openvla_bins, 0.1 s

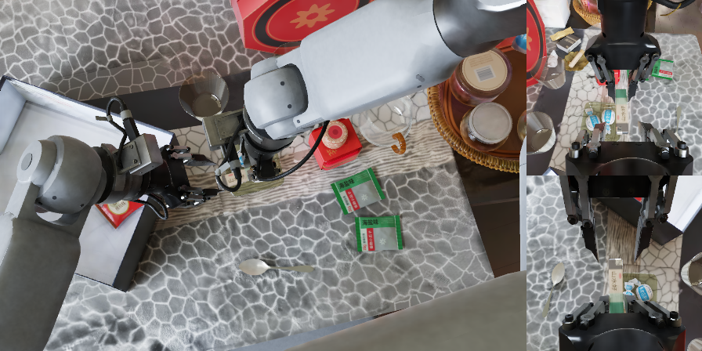R -23 -6 1077, -15 31 94, -31 -92 25, 19. L -77 3 1045, 58 2 81, 31 92 -24, 45. Camera 1200, 0 -25 -97

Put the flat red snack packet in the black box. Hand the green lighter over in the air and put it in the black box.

129 128 128 128 128 128 17 130 128 132 128 128 128 129
